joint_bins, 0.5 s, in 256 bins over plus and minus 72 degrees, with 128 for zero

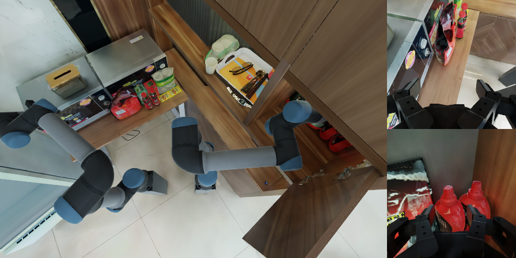R joints -269 -106 94 -148 -86 -2, 161 -751 665, 9 -93 -35, -100 -9 0, 50. L joints -130 -93 88 -82 -128 95, 307 562 428, 45 -43 -79, -70 -72 -1, 85. Camera -135 -132 1312, 37 -1 -93, -3 -100 0

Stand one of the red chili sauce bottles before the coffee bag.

129 132 126 126 126 129 149 128 128 128 128 128 128 255
